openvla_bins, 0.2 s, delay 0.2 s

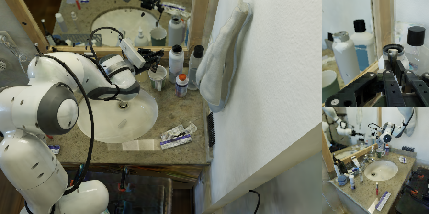R -3 -237 1159, 75 -46 47, 62 74 -26, 12. Camera 1186, -1 -46 -89

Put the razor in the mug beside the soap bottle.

129 124 130 126 128 122 1
